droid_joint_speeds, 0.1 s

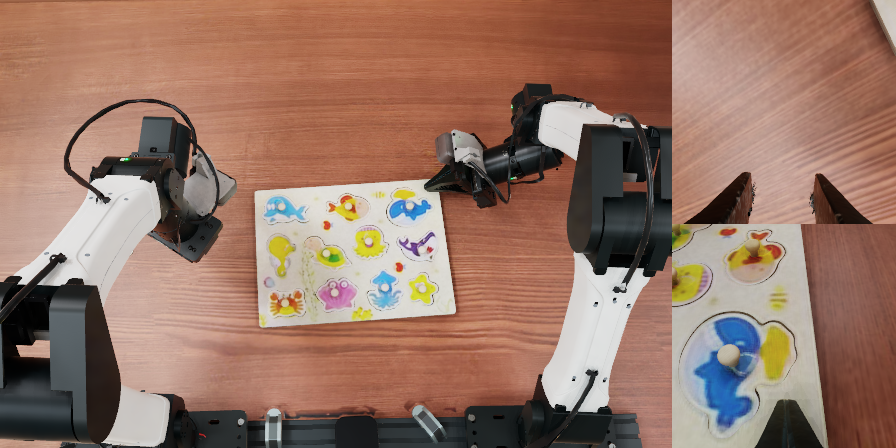R joints -3 132 81 -50 -56 -98, 373 -133 21, -6 83 -55, 100 2 -8, 0. L joints -4 94 55 -48 0 30, 279 233 59, 6 -1 -100, -54 -84 -2, 30. Camera 12 19 880, 33 0 -94, -2 -100 -1

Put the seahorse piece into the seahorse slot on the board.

[0.00, -0.02, -0.04, 0.06, -0.01, 0.07, 1.00, 0.35, 0.05, 0.07, -0.01, 0.01, 0.06, 0.69]
